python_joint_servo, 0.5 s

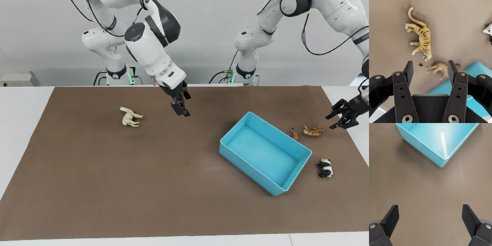R joints 24 6 7 -105 26 127 -64, 525 8 262, 5 48 -88, 99 -10 0, 88. L joints 17 17 15 -102 -23 103 -37, 509 669 124, -1 -39 -92, 99 -15 5, 56. Camera 1054 -41 883, -59 4 -81, 3 100 2
right.servo_j([0.417, 0.105, 0.125, -1.830, 0.462, 2.208, -1.123])
right.gripper.move(0.088)
left.servo_j([0.304, 0.297, 0.256, -1.787, -0.395, 1.804, -0.651])
left.gripper.move(0.056)

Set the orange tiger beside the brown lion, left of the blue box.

left.servo_j([0.302, 0.300, 0.255, -1.778, -0.354, 1.785, -0.693])
